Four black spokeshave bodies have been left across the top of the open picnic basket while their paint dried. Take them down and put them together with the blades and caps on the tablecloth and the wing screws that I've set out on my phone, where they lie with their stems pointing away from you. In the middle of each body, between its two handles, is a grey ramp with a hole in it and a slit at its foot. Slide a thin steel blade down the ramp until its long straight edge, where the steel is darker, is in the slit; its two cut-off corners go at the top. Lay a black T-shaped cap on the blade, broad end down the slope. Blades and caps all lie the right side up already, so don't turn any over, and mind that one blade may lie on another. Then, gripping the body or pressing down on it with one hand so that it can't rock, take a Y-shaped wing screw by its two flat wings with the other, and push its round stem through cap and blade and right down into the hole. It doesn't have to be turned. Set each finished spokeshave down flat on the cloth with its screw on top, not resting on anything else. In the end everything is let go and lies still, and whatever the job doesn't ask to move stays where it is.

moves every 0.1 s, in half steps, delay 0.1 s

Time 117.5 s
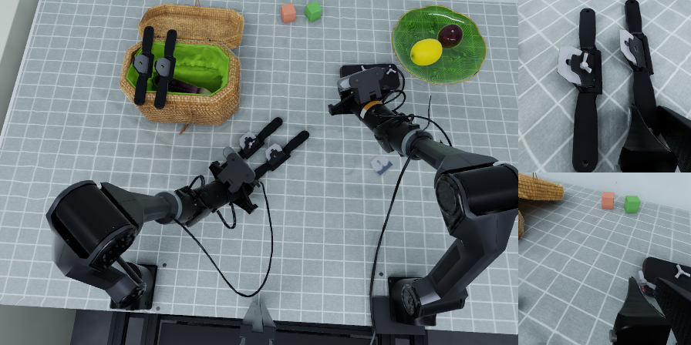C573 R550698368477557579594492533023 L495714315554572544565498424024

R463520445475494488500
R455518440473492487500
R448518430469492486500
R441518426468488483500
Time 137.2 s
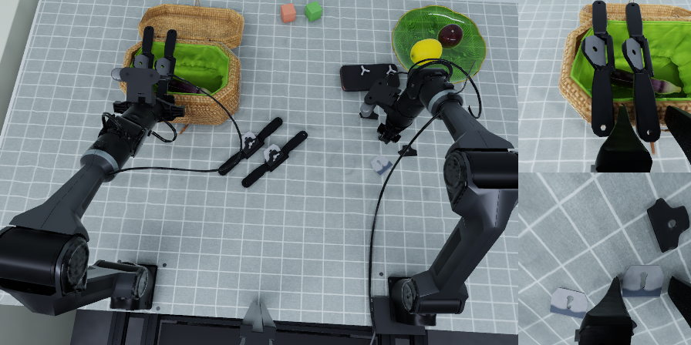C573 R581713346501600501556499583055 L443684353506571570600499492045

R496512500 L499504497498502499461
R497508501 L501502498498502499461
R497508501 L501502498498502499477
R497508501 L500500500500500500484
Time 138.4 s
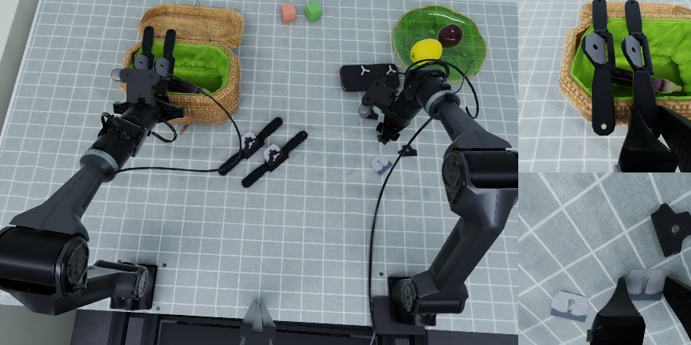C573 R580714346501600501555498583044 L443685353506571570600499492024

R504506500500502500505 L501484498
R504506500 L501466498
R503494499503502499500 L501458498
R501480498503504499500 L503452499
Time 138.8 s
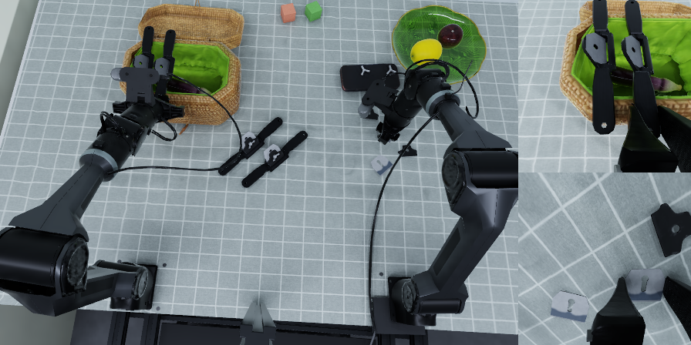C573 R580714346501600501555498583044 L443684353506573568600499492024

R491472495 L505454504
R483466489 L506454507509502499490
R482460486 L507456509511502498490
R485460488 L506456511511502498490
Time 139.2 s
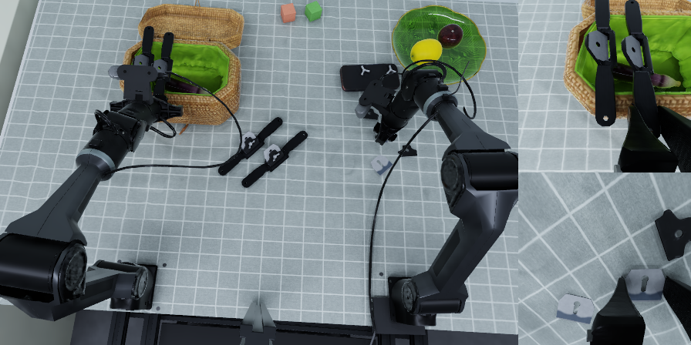C573 R578713345501600502555497583044 L443682351505575566600500493024

R490464487500502500500 L508458514511502498490
R491468486 L508458514511502498490
R491470486 L508460514511502498490
R491470486497500501500 L508460514512502496490
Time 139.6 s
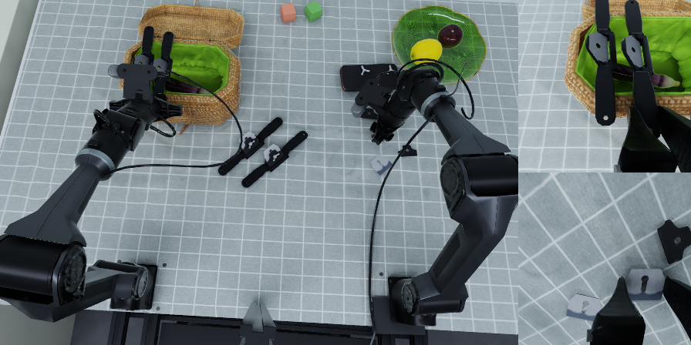C573 R575710345501600503555497583044 L443682351504576565600500493024

R493470484 L506460513512502496490
R497472486 L506462513512502496490
R500476489 L504468512511502498490
R501478492 L502480507507500498490
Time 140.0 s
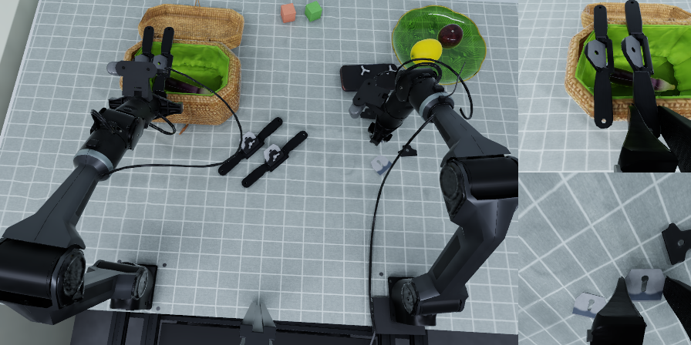C573 R574709344501600503554497584044 L443679352505574567600499493024

R503478493 L502488505
R503478493 L500494504
R503478493 L500496504
R502482494
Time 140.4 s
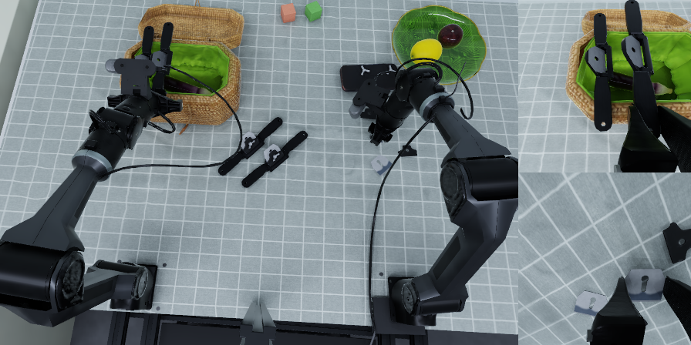C573 R574708343501600502554497584044 L443677353506572569600499492024

R501488498
R502494501
hold
hold
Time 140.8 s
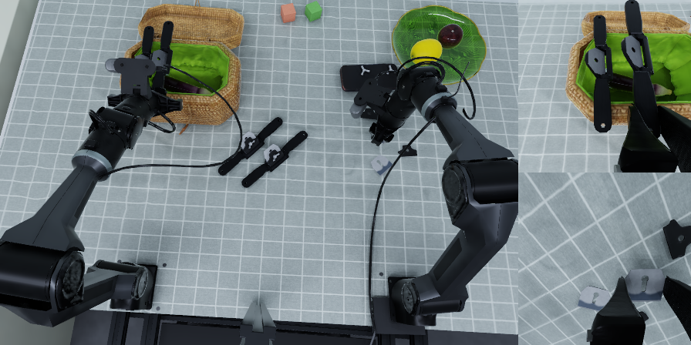C573 R574707342501600502555498584044 L444677353506572569600499492024

hold
R499498504
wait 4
L524506482500510500490
L549510463500518500490
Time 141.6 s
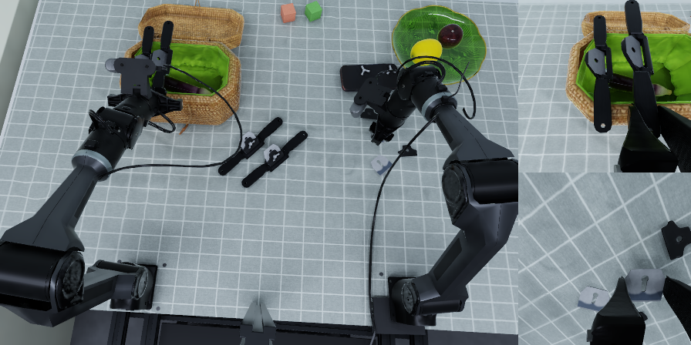C573 R574706343501600502555498584044 L444677353506572569600499492024

L568516447500526500490
L553516458497520501490
L551516458497522501490
L557516451498524499490
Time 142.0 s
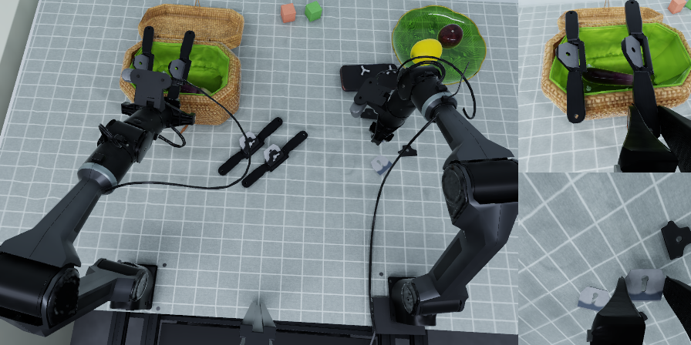C573 R574706343501600502555498584044 L452678347514572568598499481024

L569518443498530499490
L552516456498522499490
R487492490509504499500 L552516456499522502490
R475482482517508500500 L557516451500524500490
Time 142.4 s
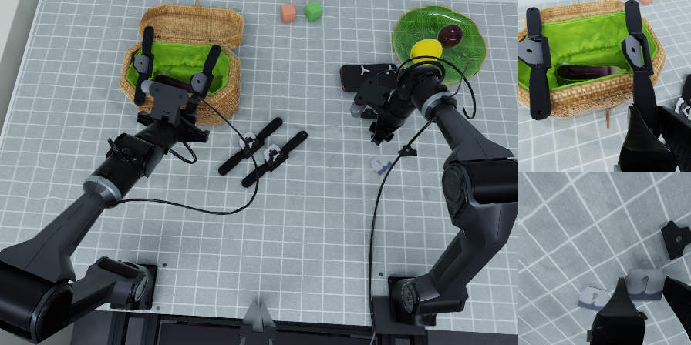C573 R574706342501600502555498583044 L462680340524572566595499467024

R467478474525510501500 L567518442498530499490
R475486486521506502500 L546514458497522501490
R470494482522506504500 L549516457497522501490
R462496477524506505500 L556516451498526499490
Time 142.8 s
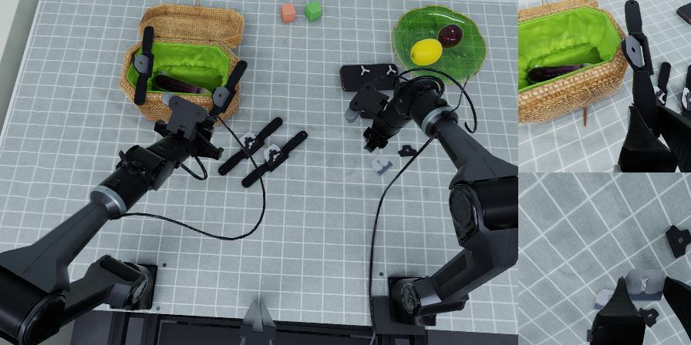C573 R569702338500599512560490580044 L471681333533572562589499455024

R454496469528508506500 L566520442499530502490
R448498467529508509500 L569520439499532502490
R447500466530506512500 L569520439497532501490
R447502466529506513500 L568520441497532501490
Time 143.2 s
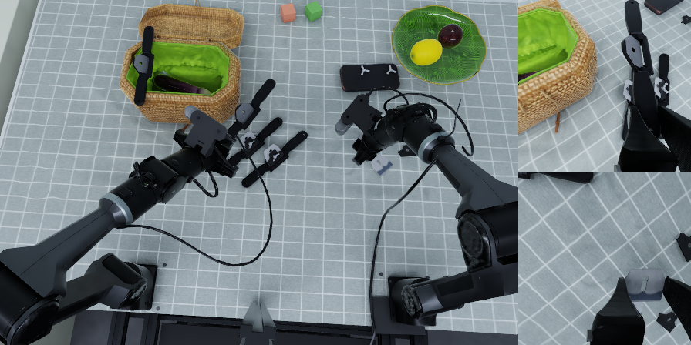C573 R561701332496597525564483575044 L482683325542572556580499441024

R447502466528504515500 L566530442497530501490
R448500469528502517500 L566544442496528500490
R446500468527502519500 L563554443493526502490
R463500479520500514500 L542544458495518502490
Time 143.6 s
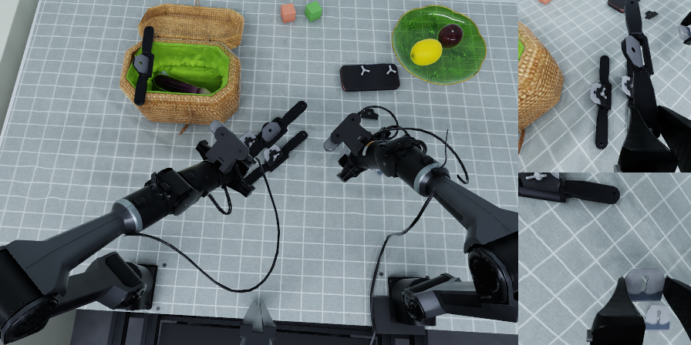C573 R552701325489592539569479570044 L494686316552571548569498428024

R463500479518500515500 L533554464495510502490
R456500474519498518500 L533568465496506500490
R448500467519500522500 L537582461494506500490
R462500477514498518500 L525562469495504502490
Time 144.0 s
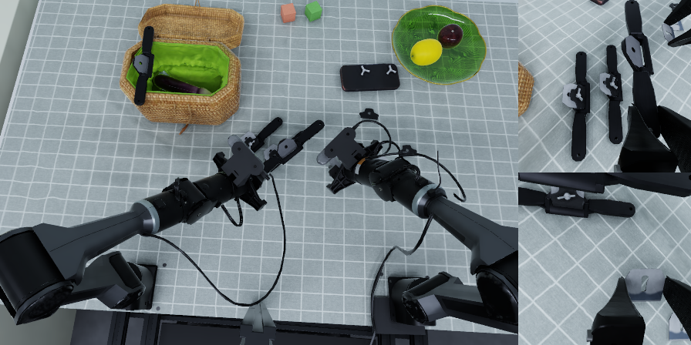C573 R545702320481586547572480567044 L501693311557571542564495423024

R460502476514498520500 L521564474498502506490
R453506471512496524500 L520570476502502507490
R450510468511498526500 L518576475502502507490
R460506476509500521500 L509564478502500507490
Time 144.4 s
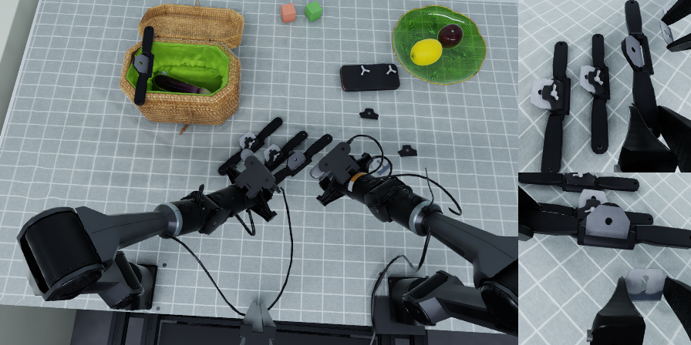C573 R538703315471581552573484566044 L506702307557571542563495422024

R469512481504500519500 L501548486
R474520484501500513500 L495538490
R477526482498500512500 L493536491
R481526484499498508500 L492534488498500506490
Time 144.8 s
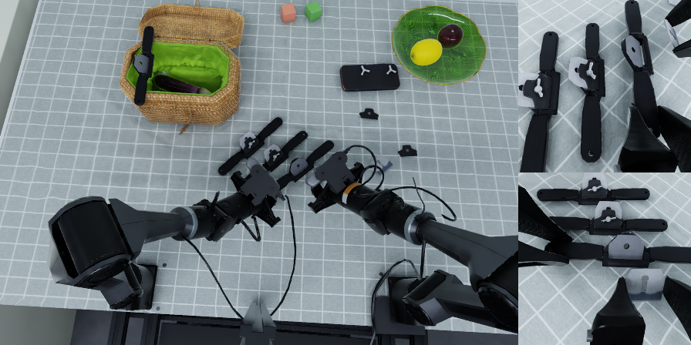C573 R533704312464576554576491564044 L508708306556571543563497423024

R484522487499500508500 L492530488498502506490
R485520488499498508500 L492528488498502506490
R487518489499498508500 L492528488498502506490
R488518487499498508500 L492528488498502506490
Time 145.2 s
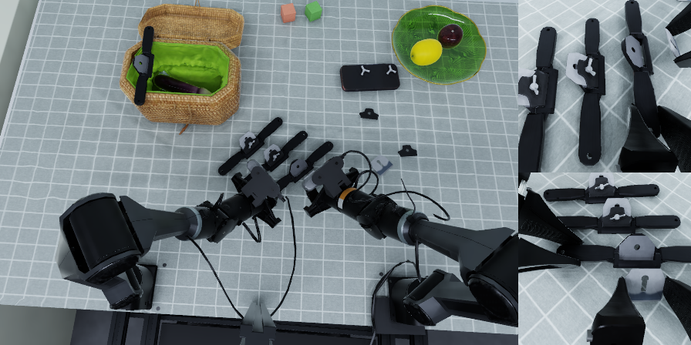C573 R530707311461575553577495563044 L508711306556571544563498423024

R486518486500496506500 L492526486496502505490
R490516487 L490524487496502505490
R493512491 L490520487496502505490
R497508492 L490518487498502506490
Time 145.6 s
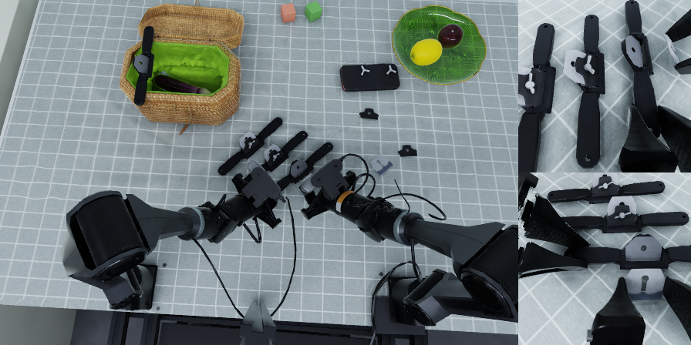C573 R529708310459574553578498563044 L508712306556571544563498423024

R498508493 L490518487498502506490
R498508493 L489518489498502506490
R498508493 L491516490498500506490
R500506496 L494508493
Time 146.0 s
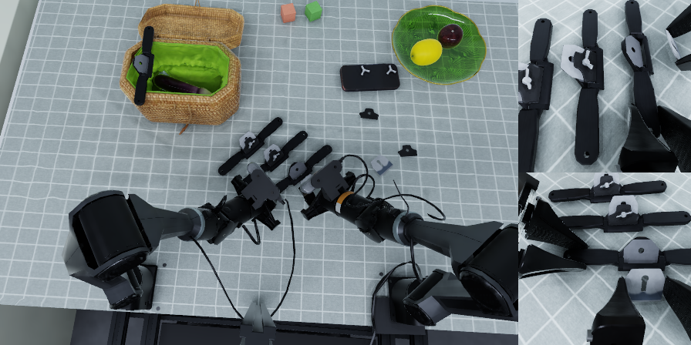C573 R529709309458574552577499563044 L508713305555572543563498422024

L497504497
L496504499
L496504499
L496504499
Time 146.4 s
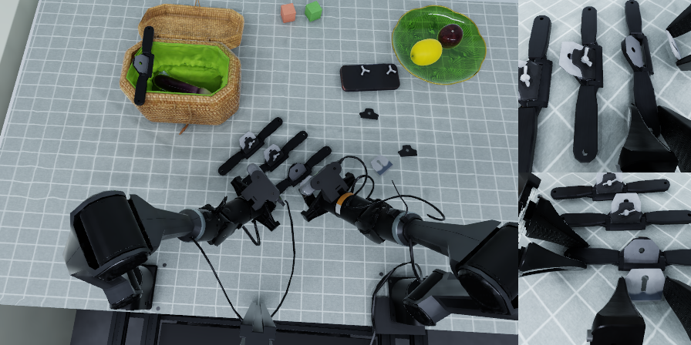C573 R528709309458574552576498564044 L508714305555572543563498423024

L498504499
L498504499
L498504499
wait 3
R488492519500502500500
R477484536502504501500
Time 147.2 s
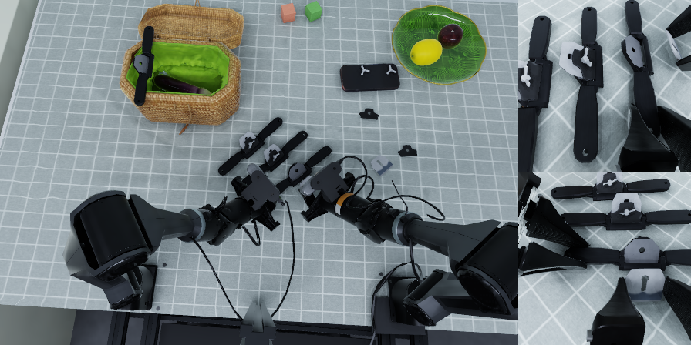C573 R528709309458574552576498565044 L508714305555572543563499422024

R478484534
R480484535
R483486534500504500500
R480484535
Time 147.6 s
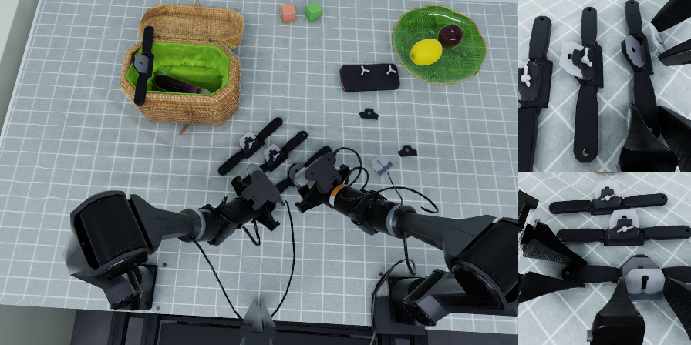C573 R525707314458573554577498564044 L508714305555572543563499422024

R486488525
R488494521
R490498520
R489498522500504500500
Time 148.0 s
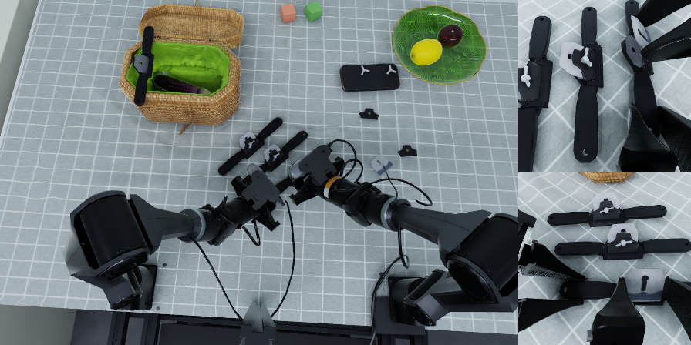C573 R522706318458573554577498563044 L508714305555572543563499422024

R489498522
R494498515
R493500512
R494506510
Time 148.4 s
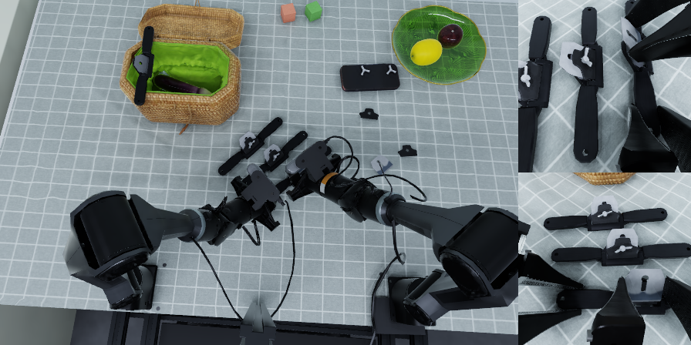C573 R521707320458573554578498563044 L508714305555572543563499422024

R493506512
R493500512
R493492512
R494490510
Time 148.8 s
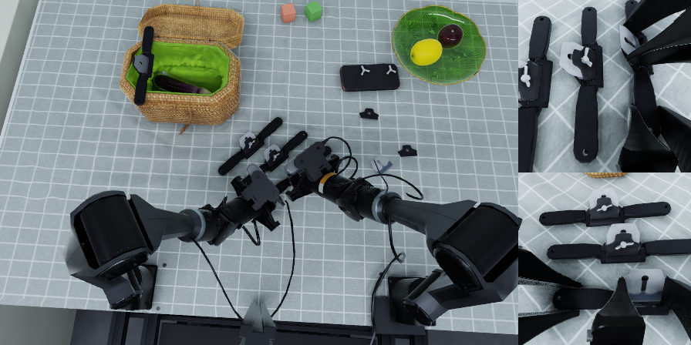C573 R521709320459574553578498563044 L508714305555572543563499422024

R494490510
R494490510
R494490510
R495492509
R498496506
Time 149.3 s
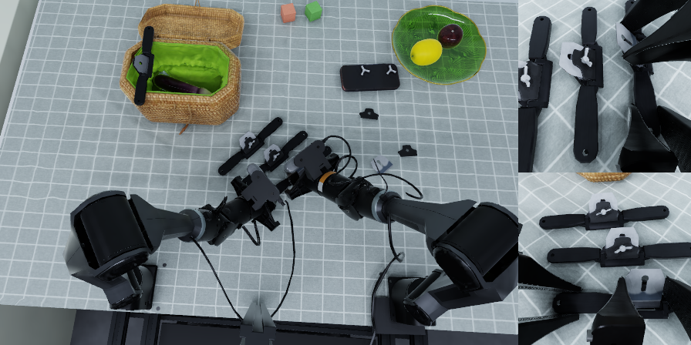C573 R520708321459573554578498562044 L508714305555572543563499422024

R499498502
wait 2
R503504497
R506508496499498497500
R507512492
R510516487
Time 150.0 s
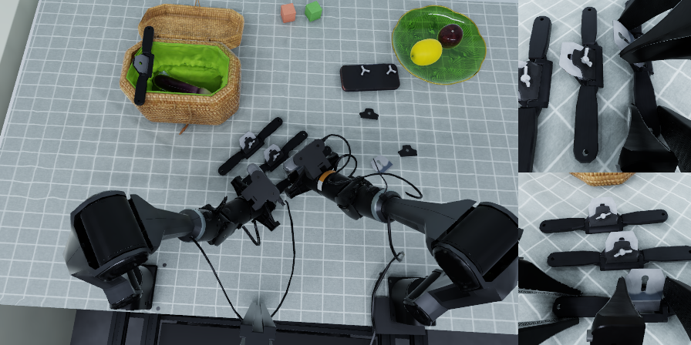C573 R520708322459573555579498562044 L508714305555572543563499422024

R510514487
R512518485
R513520484
R512518485
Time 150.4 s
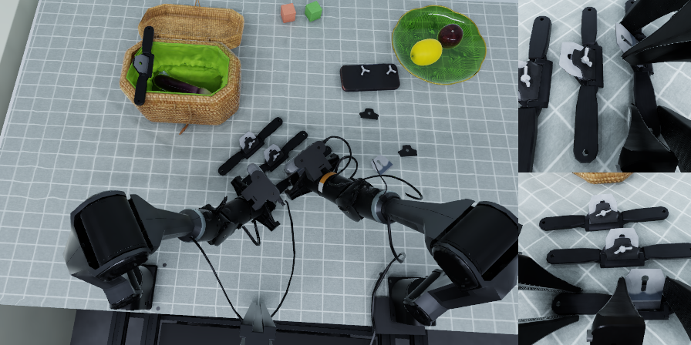C573 R521708321458572555578498562044 L508714305555572543563499422024

R511518487
R509514488
R508514490
R509514488495498496500
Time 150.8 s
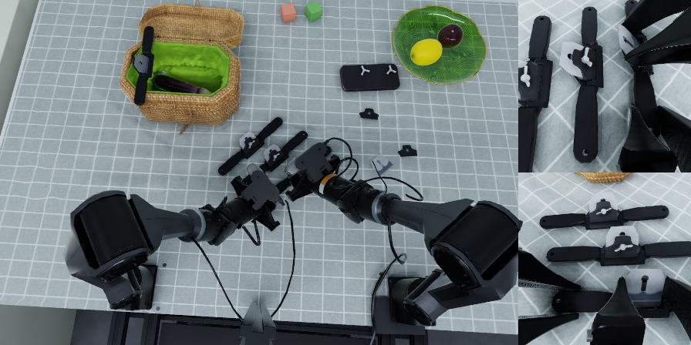C573 R521709320458572555578498562044 L508714305555572543563499423024

R509514488495500496500
R508514490
R507510494
R504508495
R503506497
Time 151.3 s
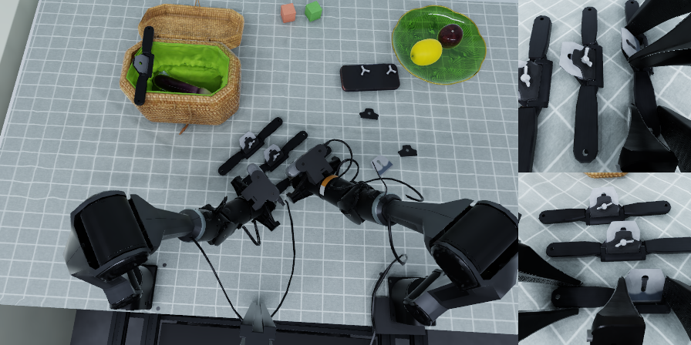C573 R521710319458573555578498563044 L508714305555572543563498423024

R503506497
R503504499
R503504499
R503504499
R503504499
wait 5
R503502499500500500514
R503502499500500500509
hold
R498494499
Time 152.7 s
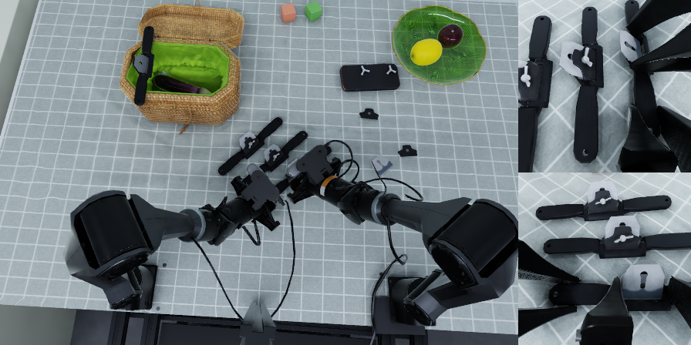C573 R522711319459574554578498562054 L508714305555572543563499423024

R498494499
R498496499
R510474487505498504500
R520452471509498505500
R539452498501512503516
R546456535493524497516
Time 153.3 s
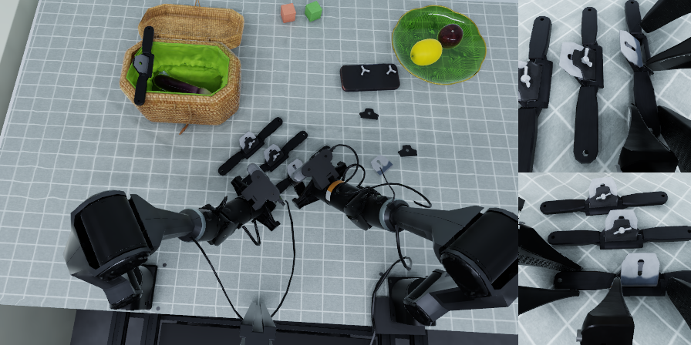C573 R525709316459574554578498562057 L508714305555572543563499423024

R536468544492522499508
R537470553488526498500
R543472560484530496500
R528474549490522498500
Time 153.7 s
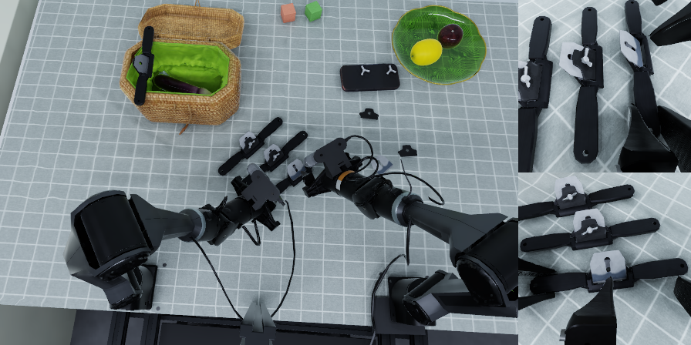C573 R534707321470580552586499550068 L508714305555572543563499423024

R534478550488522498500
R543484555482526495500
R553484563477532493500
R556484567472534494500
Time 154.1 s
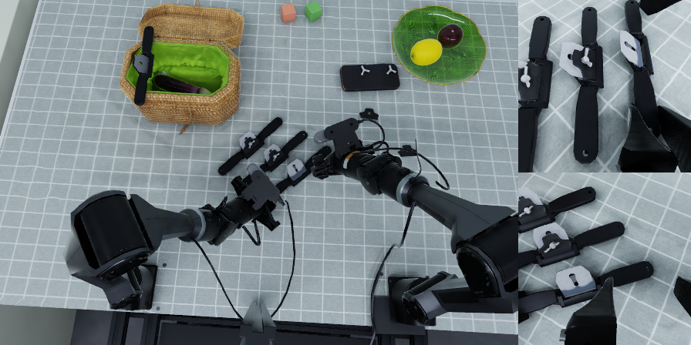C573 R542706328481587546593500537068 L508714305555572543563499423024

R558486566472536495500
R561486564472534495500
R561486564471534497500
R559486564470536499500
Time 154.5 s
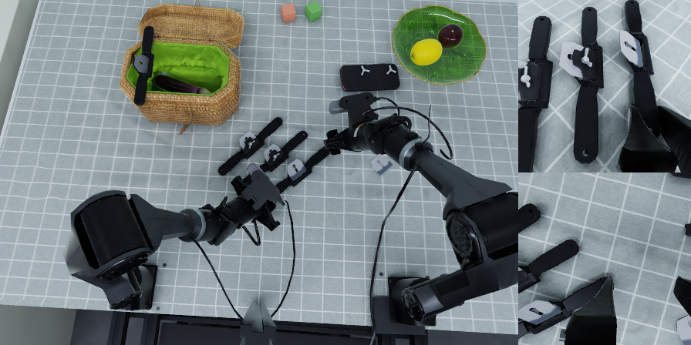C573 R553705338494595532598500519068 L508714305555572543563499423024

R536486544480526501500
R532488540482522502500
R532490540484520502500
R532490545484520502500
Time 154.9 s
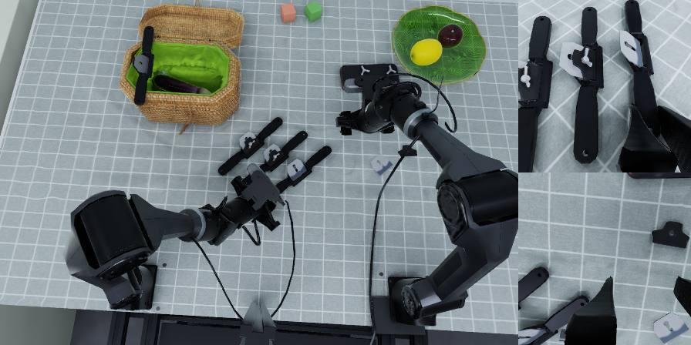C573 R561706344500599517600499504068 L508714305555572543563499423024

R522488532490516503500
R515492527493512502500
R511494526493510502500
R511496528495510502500
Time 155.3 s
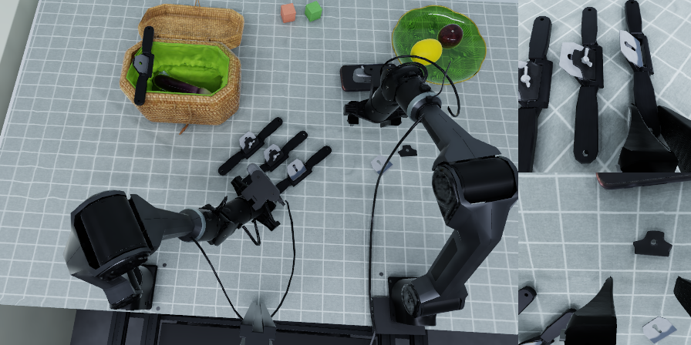C573 R566706349502600509600499496068 L508714305555572543563499423024

R510494525495510502500
R508492524497510503500
R506492524497508503500
R506492524497508503500
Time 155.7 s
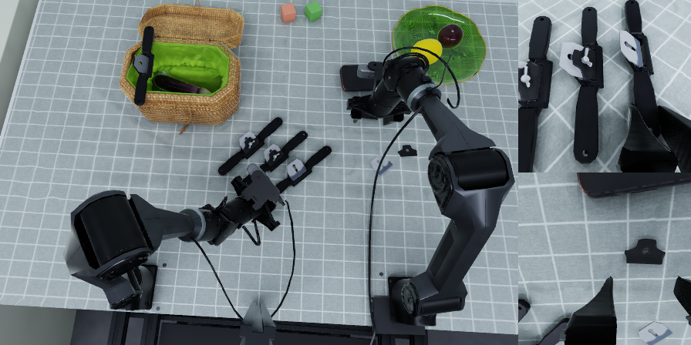C573 R568708351502600503600498491068 L508714305555572543563499423024

R506492524497508503500
R501490520501506503500
R498486516504504501500
R495484513506502502500
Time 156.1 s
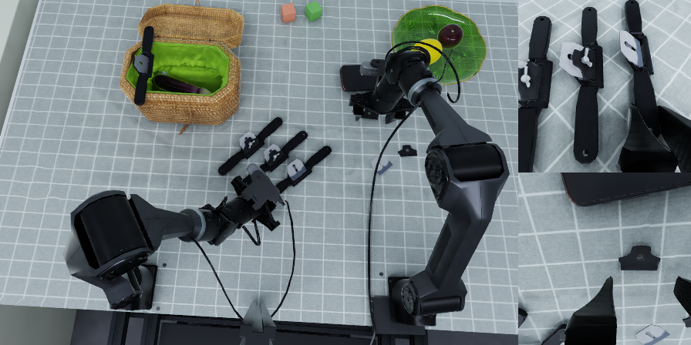C573 R570709352502600499599498489068 L508714305555572543563499423024

R494484515506502502500
R494486515506502502500
R494484515506502502500
R494488510
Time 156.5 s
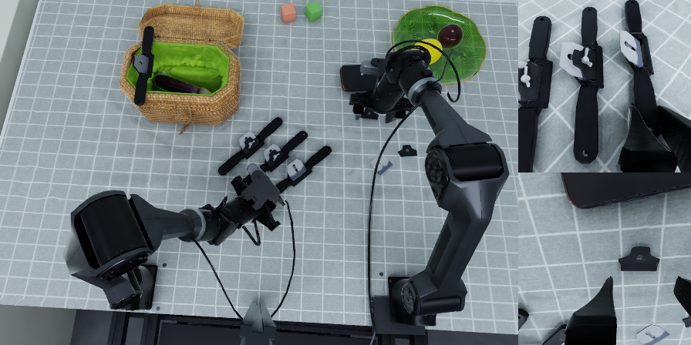C573 R570708353502600499599498488068 L508714305555572543563499423024

R496492505
R497494503
R497496503
R499496502
